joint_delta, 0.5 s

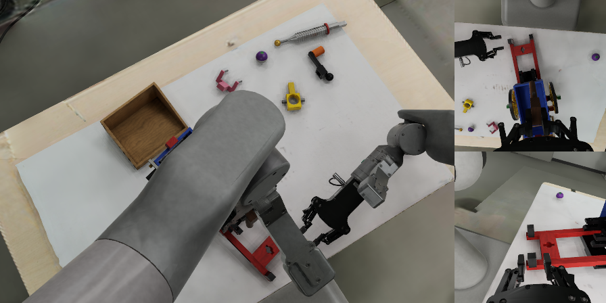R joints 34 57 -86 -70 41 -58 58, 238 -151 60, -21 94 -27, 93 28 23, 27. L joints -141 2 126 -99 -47 -19 -59, 302 -35 325, -5 -5 -100, -13 99 -5, 12. Camera 189 64 1038, 27 -16 -95, -51 -86 0

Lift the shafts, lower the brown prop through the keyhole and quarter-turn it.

R475498539501494508516499 L591466479468572620540488
